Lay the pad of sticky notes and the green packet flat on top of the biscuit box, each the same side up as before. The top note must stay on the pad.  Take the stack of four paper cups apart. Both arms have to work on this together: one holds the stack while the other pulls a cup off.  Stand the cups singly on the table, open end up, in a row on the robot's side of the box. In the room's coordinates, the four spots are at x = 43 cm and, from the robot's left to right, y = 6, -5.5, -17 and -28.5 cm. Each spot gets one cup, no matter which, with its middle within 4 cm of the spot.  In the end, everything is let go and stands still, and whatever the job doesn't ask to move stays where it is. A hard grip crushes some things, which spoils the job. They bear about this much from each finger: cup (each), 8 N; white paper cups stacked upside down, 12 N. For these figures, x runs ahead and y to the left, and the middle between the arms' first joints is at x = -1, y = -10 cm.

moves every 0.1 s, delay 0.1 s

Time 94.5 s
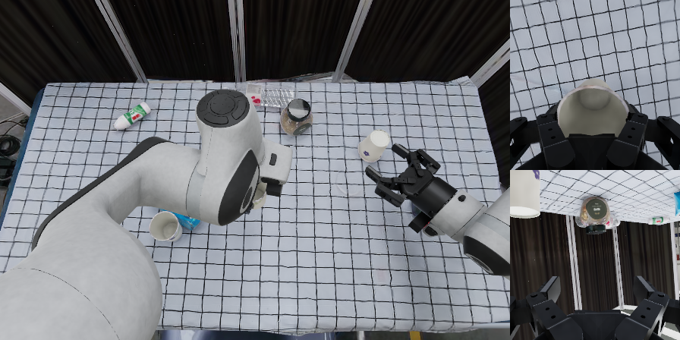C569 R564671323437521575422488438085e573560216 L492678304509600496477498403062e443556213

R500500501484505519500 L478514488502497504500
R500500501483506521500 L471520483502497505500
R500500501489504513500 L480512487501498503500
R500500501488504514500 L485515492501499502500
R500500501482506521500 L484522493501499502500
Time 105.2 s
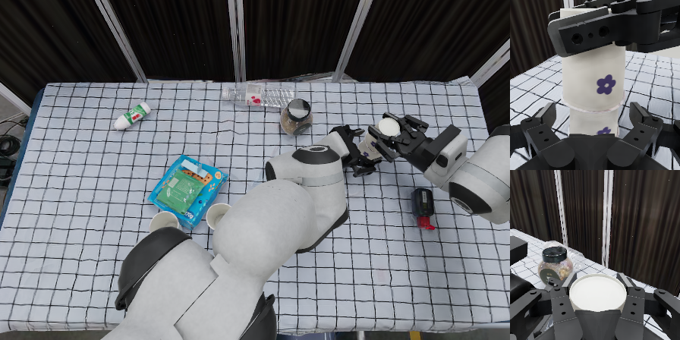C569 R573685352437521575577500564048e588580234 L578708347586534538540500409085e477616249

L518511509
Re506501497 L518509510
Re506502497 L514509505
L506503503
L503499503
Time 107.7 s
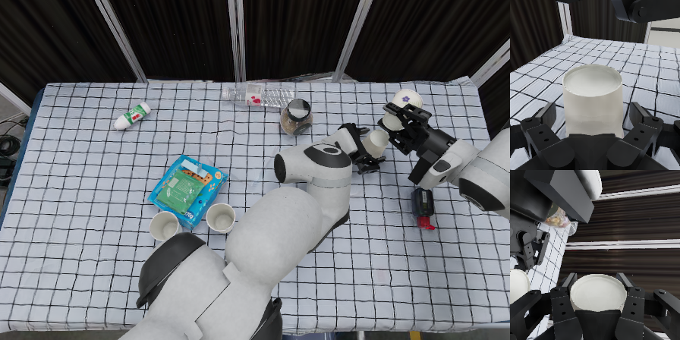C569 R573675352437521575487402516048e585575230 L579709348585539534536503407085e479622248

R500499500524493472500 L473489482499508507500
R500500500522493474500 L474488484499507507500
R499500499522493474500 L473482485500508507500
R500500499524492472500 L473483484499509507500
R500499499522493475500 L474485484499508507500
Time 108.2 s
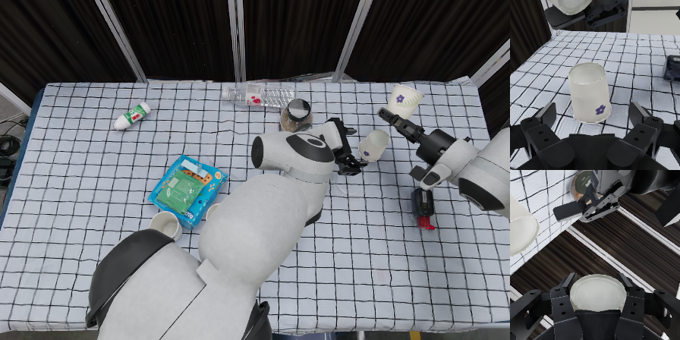C569 R573675353437521575440425471048e585575231 L565702342584550523523507403085e474601246

R500500499523493474500 L475484484499508508500
R500500499526492470500 L475483483499510509500
R500500500521494475500 L478485486499509508500
R490500491513496485500 L477484486499509508500
R480499482510497489500 L476485484500510509500
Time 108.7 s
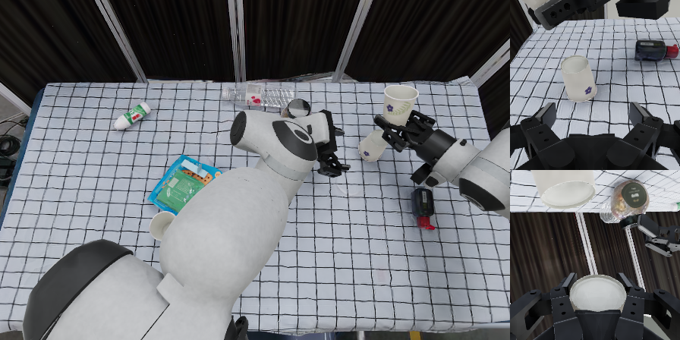C569 R573675352437521575423478441048e584574230 L552693335578562510506509401085e468587241

R479499480508498491500 L478484485499508508500
R480498480508499491500 L478481488499509509500
R478499478510498489500 L479481488499511511500
R482499481507498492500 L485483492499508508500
R483498482507498492500 L489480497500508508500
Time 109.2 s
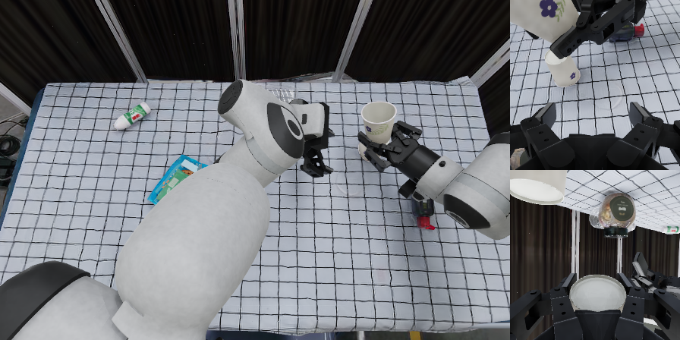C569 R561676342437521574424503435048e579568227 L541683330568574498488508401085e464579237

R481497481510497489500 L490481499500510510500
R481500481507499492500 L495481500499508508500e494496501
R492500491503500497500 L499477506499508508500e496501505
R502498502 L500482509499509509500
R502500502e497500502 L505479511499508508500
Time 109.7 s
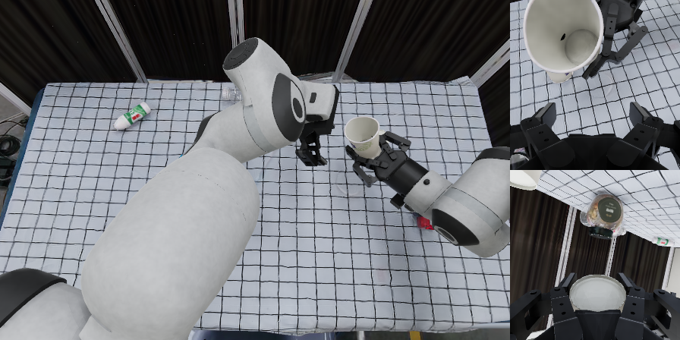C569 R555675335437521575428519434048e575564223 L538673331555583488472505404085e462576236

Re496499502 L504483509499506506500
L502490507500505505500
R500498500 L503490507500504504500
L503491505499503504500
L501494505499503503500
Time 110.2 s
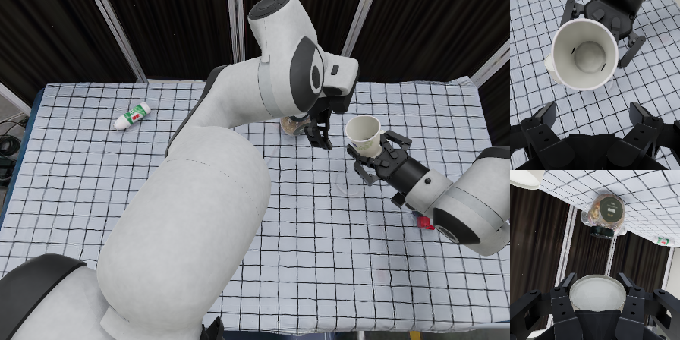C569 R555675335437521575428519433048e574565224 L540665336545588483462502407085e464581240

L501495505500502502500
L501495503500502502500
L501494502500502503500
L502494503499502503500
L501497503
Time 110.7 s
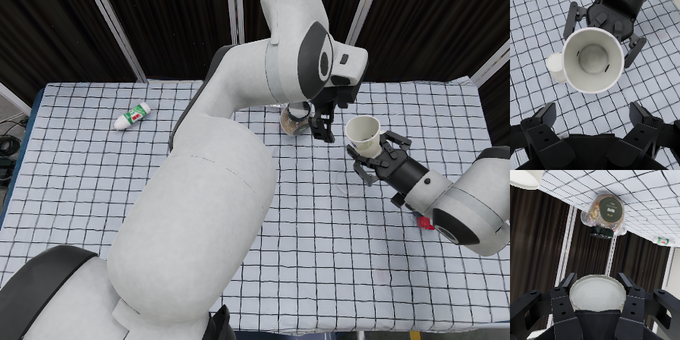C569 R555675335437521575428519434048e574565224 L541662338541589482459500409085e465585242

hold
hold
hold
hold
L513502492
L526504486
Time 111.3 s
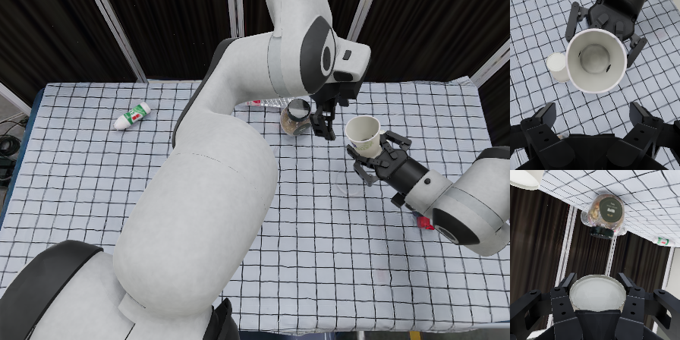C569 R555675335437521575428519434048e574565224 L542662338540590481458499409085e466587243

L525504488
L520504492
L517503494
L517502493
L513503495
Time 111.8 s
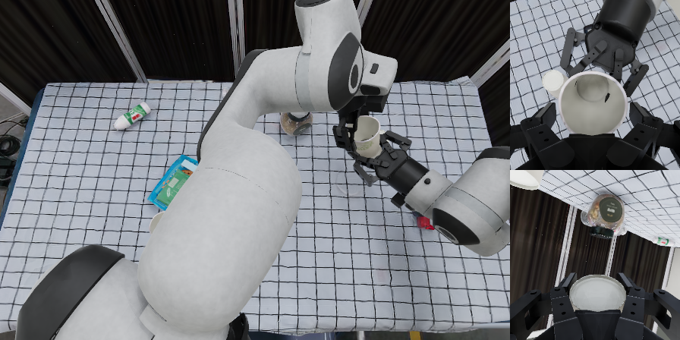C569 R555675335437521575428519434048e574564224 L553663332540590481458499409085e469588241

L503502501501500500475
L499500502500500500475
L500500501500500500479
L500500500500500500487
R500500500500500500537
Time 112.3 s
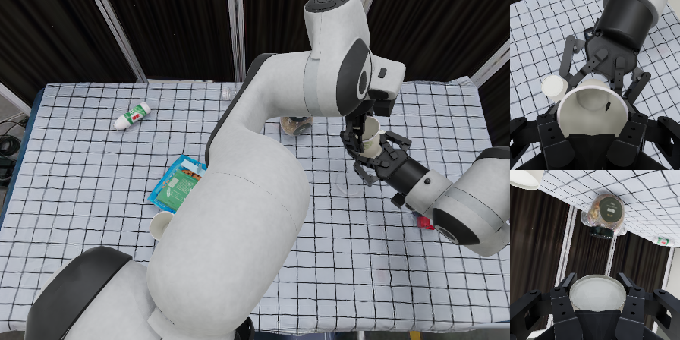C569 R555675335437521575428519434048e574564224 L555664331540590481458499409062e470589241

R500500500500500500537
R500500500500500500534
R500500500500500500526
R500500500500500500517 L495488503
R500500500500500500509 L490478505
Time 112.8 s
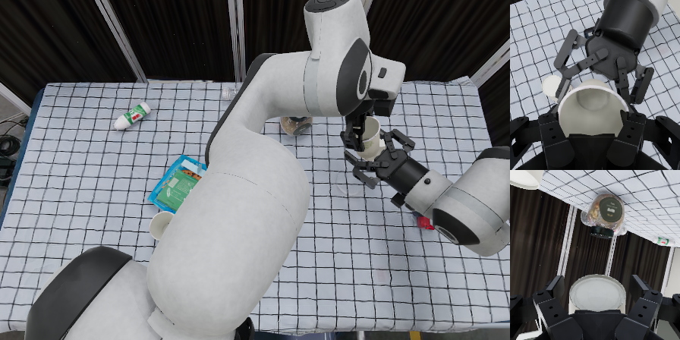C569 R555675335437521575428519434080e574564224 L555664332540590481458500409060e470588241

L488474505
L492480502
L497488501
L497489500
L496488501
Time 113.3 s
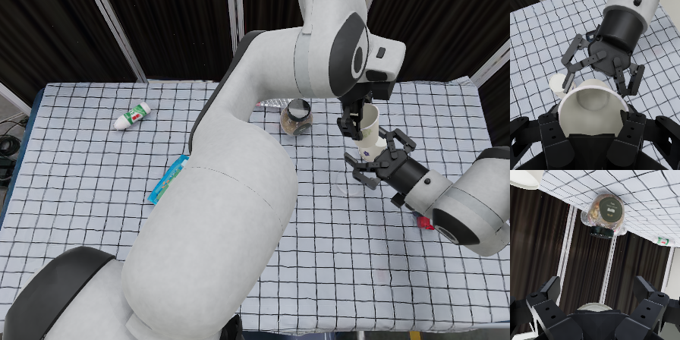C569 R555675335437521575428519434085e574564224 L552654333540590481458500409060e468586241

L496490501
L498493500
L498494500
L497493500
L497491501
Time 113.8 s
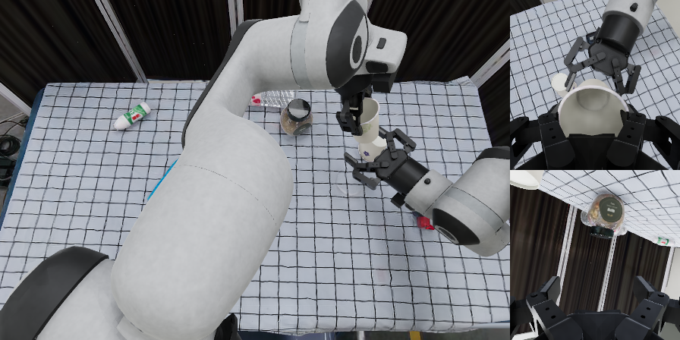C569 R555675335437521575428519434085e574564224 L550650334540590481458500409060e467585241

L498495500
L499498499
hold
hold
hold
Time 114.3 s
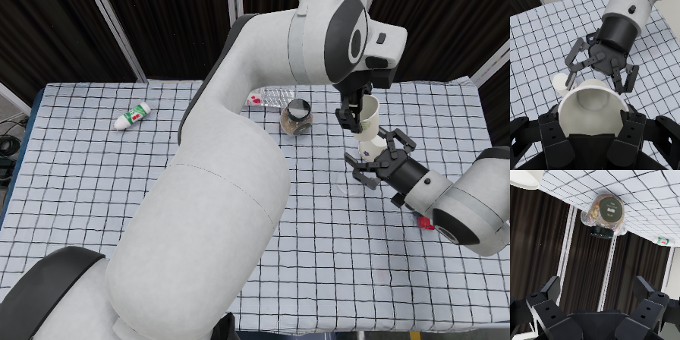C569 R555675335437521575428519434085e574564224 L550648334540590481458500409060e466584240

hold
R504499495 L490508492501498503500
R509497490 L481517484501495505500
R512496486 L478521478502494506500
R511496486 L478520479502494506500
R509496487 L478519482502494506500
R509496488 L478519482502495505500
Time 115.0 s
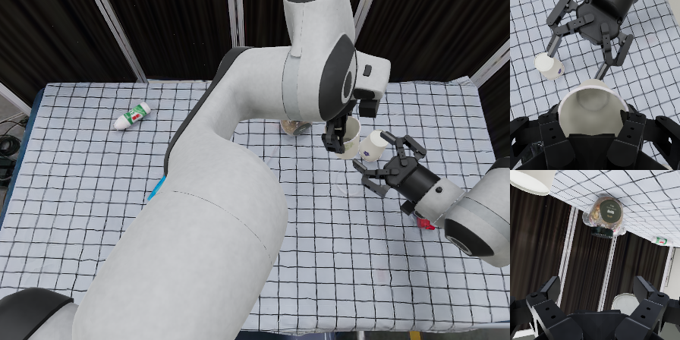C569 R559674330437521575427519434085e574563221 L540656326532594486466498406060e464574231

R510496487 L478519482502494506500
R510497487 L478520481502494506500
R510497487 L479519481502494506500
R505497493 L478519481502494506500
R501499497 L478518482502494506500
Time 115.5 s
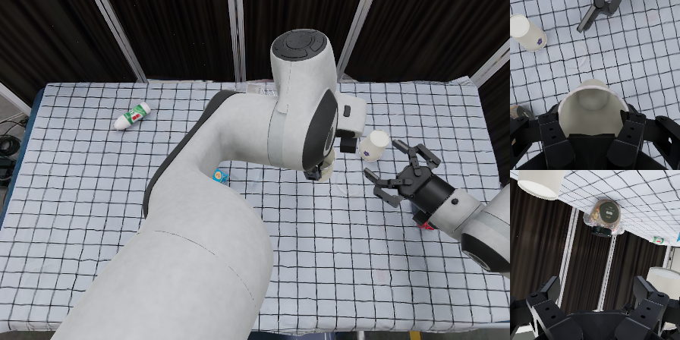C569 R565672324437520575427519434085e573561217 L529667316523597492477497403060e461567222

R498500500 L478518482502494506500
L478519482502495506500
L478519481502494506500
L479518482501494506500
R500500500491503510500 L479519483502494506500
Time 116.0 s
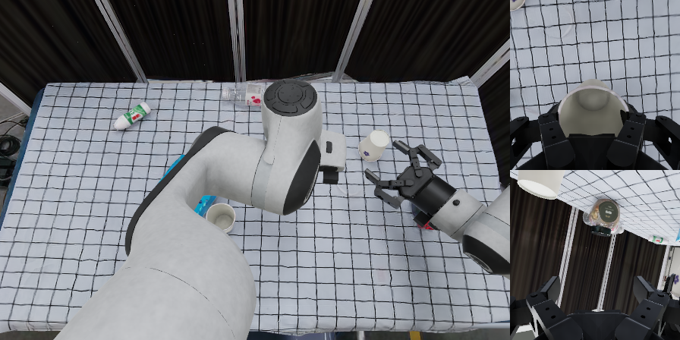C569 R564672324437520575428519434085e573560217 L517677306512599496488497401060e458562216

R500500500482506520500 L479520484502494506500
R500500501481506522500 L479522484502494507500
R500499501481506523500 L481524486502495505500
R500500500479507525500 L484525490502496504500e501501502
R500500500483506521500 L486524492501497503500e502502504
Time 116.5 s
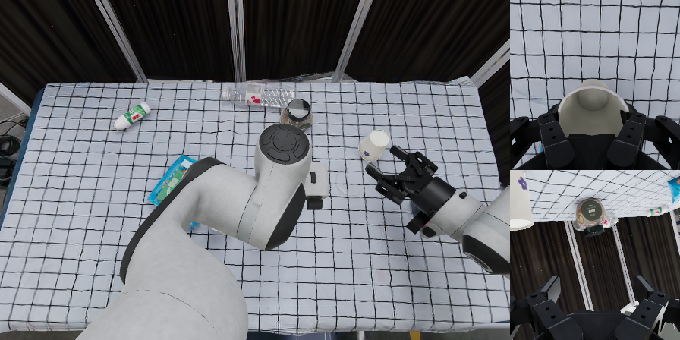C569 R564672324437521575423469444085e573560217 L506689298502600499498499400060e458561213

R500500500482506521500 L489526496
R500500501478507526500 L492529499
R500500501483505520500 L494527499
R500500501481506522500 L498518500
R501500501474509531500 L502509501
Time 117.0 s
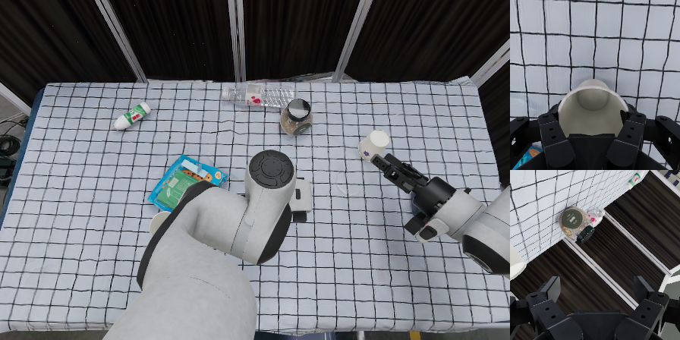C569 R564672324437521575442423472085e573560217 L500703295499600500500500400060e462564216

R500500501472509533500 L502507501
R500500501473509533500 L500508502
R500500501473509533500 L502504502
R500500501472509533500 L502502502
R500499501472509532500 L501501502500500499525
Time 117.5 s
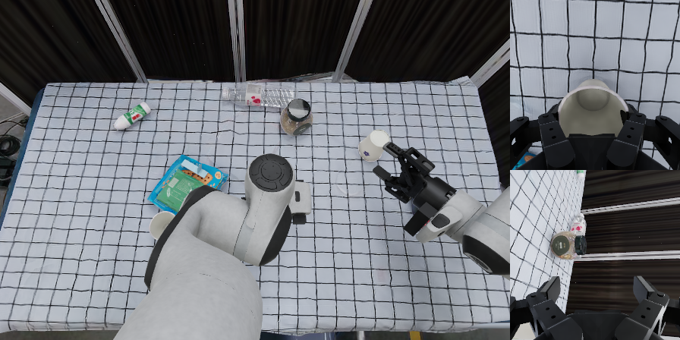C569 R565672324437520575501404527085e574560216 L501706295499600500500500400060e463565217

R500500501472509532500 L501502501500500499525
R500499500474508531500 L501486501500500500522
R500499500476508529500 L501471501500500500513
R500500500484505520500 L500469500500500500505
R506508506491503511500 L502472503500501499500
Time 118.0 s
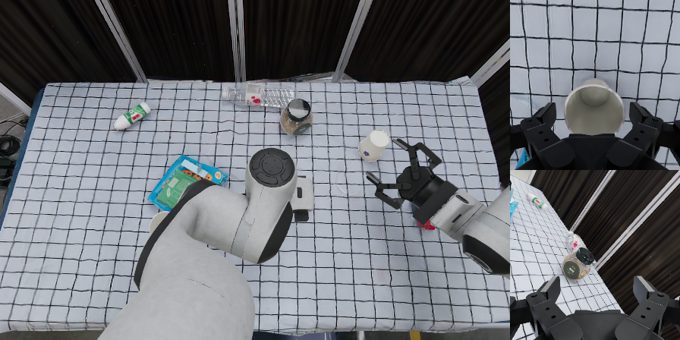C569 R565672324437521575555443561085e574561217 L501698296500600500500500400085e460563215

R512515512492502509500e513513516 L505475507500502499500
R513516512494502507500e513513516 L508476507
R510514511495501506500 L512479513498503497500
R510513510494502508500 L516486519498506494500
R512514512494502507500 L520487521498506493500
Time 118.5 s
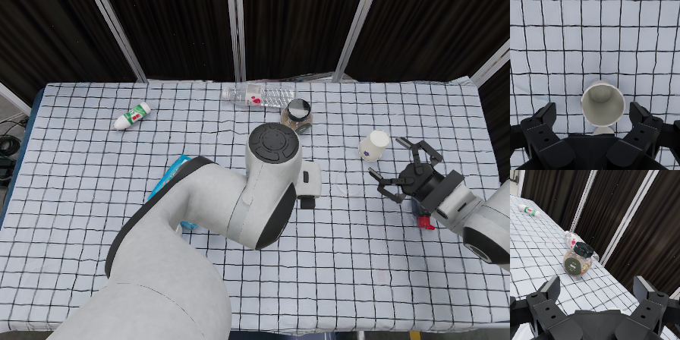C569 R569678328437521575565461565085e580566222 L505686300505600499495499400085e455560214

R512516512494502507500 L520487521498506494500
R511515512493502508500 L522487521498506493500
R512514511494501507500 L522488522498505493500
R512515511494501507500 L520488522498506494500
R512516512493502508500 L522486522498507493500
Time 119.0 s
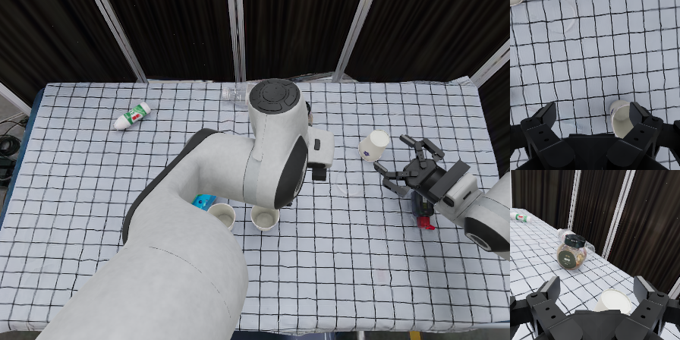C569 R576686334437521575572479566085e586573227 L516679312516599495484498401085e458564220

R511514512494502507500 L522486522498506493500
R511515512494501507500 L520488522498506494500
R512516512493502508500 L521488522498506493500
R512515511494502507500 L522487521498506493500e502514521
R505509506497501503500 L520487523498506493500
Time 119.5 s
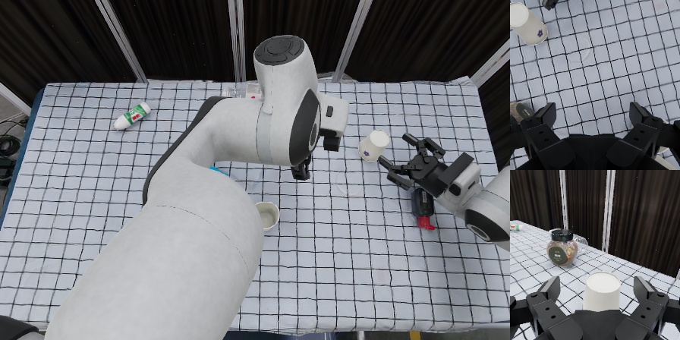C569 R582693340437521575577498564085e591581232 L527672323527596490472498404085e461570228

R501502502 L520487522498506494500
L520487521498506494500
L514493512498504496500
L509494510499503497500
L509494509499503497500
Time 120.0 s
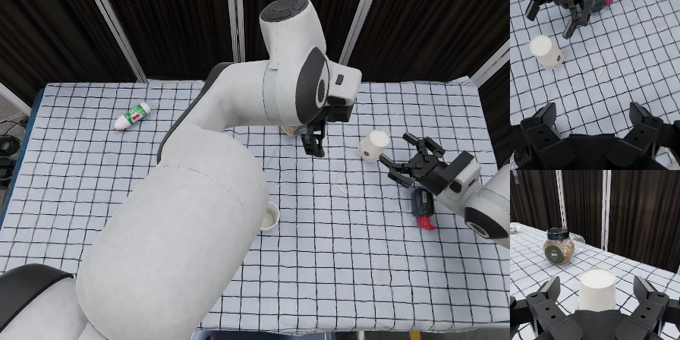C569 R583694341437521575577500564085e592583233 L535667332535593485463499407085e462578237

L511492510499502497500
L508495510499502497500
L506496507499502497500
L506496505499502498500
L506497505
